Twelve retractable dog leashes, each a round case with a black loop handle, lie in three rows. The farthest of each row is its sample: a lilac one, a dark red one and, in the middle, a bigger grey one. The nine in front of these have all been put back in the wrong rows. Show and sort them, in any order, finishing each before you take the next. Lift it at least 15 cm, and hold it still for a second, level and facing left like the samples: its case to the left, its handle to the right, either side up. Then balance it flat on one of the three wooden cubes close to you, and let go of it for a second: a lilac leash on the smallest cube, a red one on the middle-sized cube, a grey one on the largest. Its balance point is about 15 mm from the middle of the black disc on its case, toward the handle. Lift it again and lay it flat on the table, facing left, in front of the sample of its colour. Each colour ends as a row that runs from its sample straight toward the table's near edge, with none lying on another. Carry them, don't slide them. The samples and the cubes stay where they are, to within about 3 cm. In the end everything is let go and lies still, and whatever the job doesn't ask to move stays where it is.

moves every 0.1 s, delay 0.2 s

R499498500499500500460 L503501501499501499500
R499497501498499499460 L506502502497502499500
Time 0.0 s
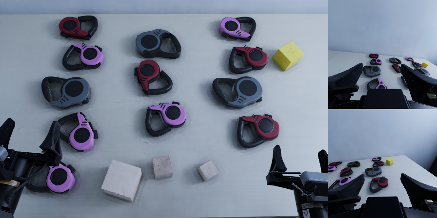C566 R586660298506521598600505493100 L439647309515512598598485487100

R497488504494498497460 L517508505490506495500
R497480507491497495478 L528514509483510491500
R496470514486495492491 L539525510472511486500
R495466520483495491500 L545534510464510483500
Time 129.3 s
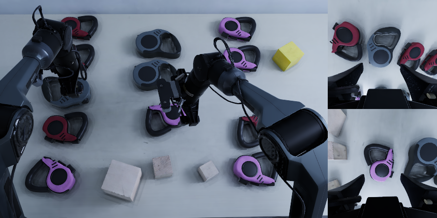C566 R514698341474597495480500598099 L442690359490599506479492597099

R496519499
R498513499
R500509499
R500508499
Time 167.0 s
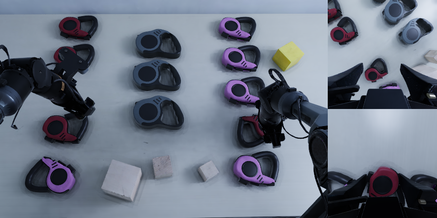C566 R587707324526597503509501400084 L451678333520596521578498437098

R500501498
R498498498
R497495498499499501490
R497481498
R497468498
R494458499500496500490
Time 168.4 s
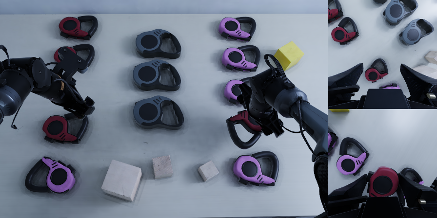C566 R573691326519598506556495417084 L451678333520596522578498438098

R437474493499444504490
R437473489500444504490
R437472486500444504490
R438471481501443504490
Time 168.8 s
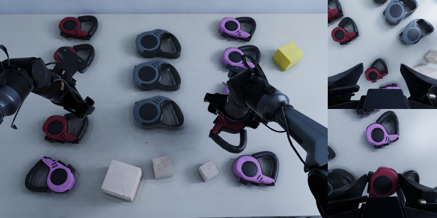C566 R555686327509599510594495465084 L451678333520596522578498438098

R438470477502443505490
R439469473503443505490
R440469470504443505490
R442468466505443506490
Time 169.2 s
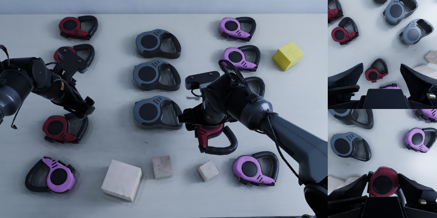C566 R536681324499599511596498527084 L451678333520596522578498438098

R444468463505442506490
R447467459506442507490
R449467457506443508490
R457469460506451508490
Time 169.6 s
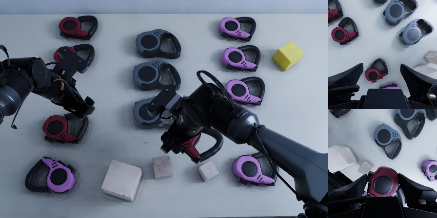C566 R517676315489599508561500579084 L451678333520596522578498438098

R464471465506459507490
R476476476504473506490
R484479484503484505490
R490482491502492505490
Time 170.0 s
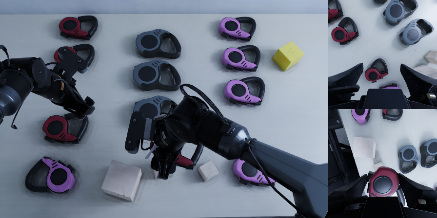C566 R503671304481598504513499599084 L451678333520596522578498438098

R493483495501496505490
R493484496501497505490
R493484496501498505490
R494485496501498504490
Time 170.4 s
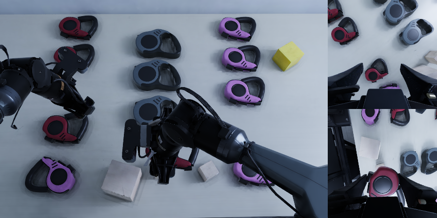C566 R501670302480598503505498600084 L451678333520596522578498438098

R494485497501498504490
R495487497501498504490
R496492498
R498497498
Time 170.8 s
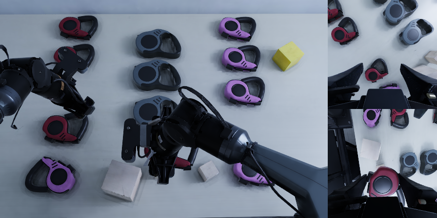C566 R500667301477597503504498600084 L451678333520596522578498438098

hold
hold
hold
hold
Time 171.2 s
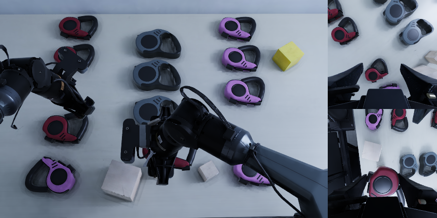C566 R499666301476597503503497600084 L451678333520596522578498438098

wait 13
R501501502500503499490
R501502502500505499490
R502507504498515497490
R503512505497525496490
R505518508496538495490
R506524509496547494490
R506528510497552494490
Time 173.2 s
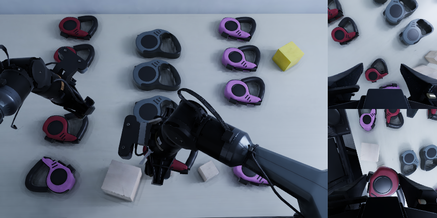C566 R500666301478597505520499598084 L451678333520596522578498438098

R507529511498554495490
R506527511500554497490
R506526511502554498490
R505525510504550499490
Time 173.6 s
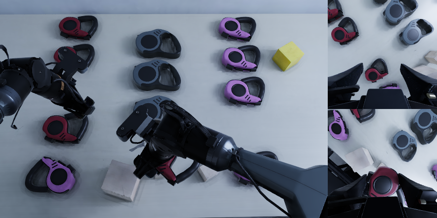C566 R504674303490599513575499566084 L451678333520596522578498438098

R505525510505546500490
R504529508505535500490
R503534507504525500490
R503536505503513499490
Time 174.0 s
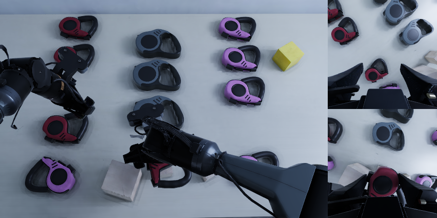C566 R507679304498598520597497524084 L451678333520596522578498438098

R502535503502506499490
R502529503
R502524503
R502517503
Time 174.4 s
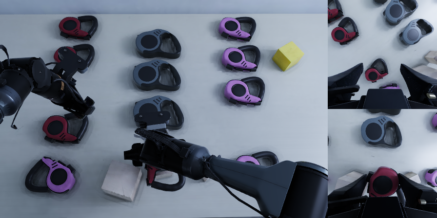C566 R507689304501597523600497508084 L451678333520596522578498438098

R503513502
R504510502
R504508501
R504507501
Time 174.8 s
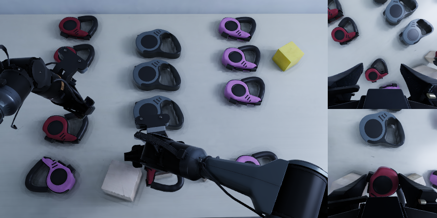C566 R507692305500597524600498508084 L451678333520596522578498438098

R504507501
R504507501
R503506501
R502504501500500499516
